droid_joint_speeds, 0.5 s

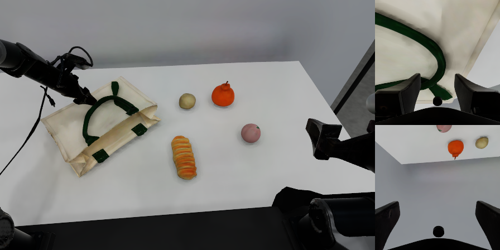R joints -7 4 -31 2 61 1, 108 -301 334, 90 -1 -44, 5 100 6, 99. L joints 4 119 -75 -38 36 78, 451 263 118, 34 -34 -87, 70 71 -1, 51. Camera -119 -32 623, 65 -3 -76, -6 -100 0

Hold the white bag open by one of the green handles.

[0.00, 0.00, 0.00, 0.00, 0.00, 0.00, 0.00, 0.00, -0.01, 0.00, 0.00, 0.01, 0.00, 0.50]
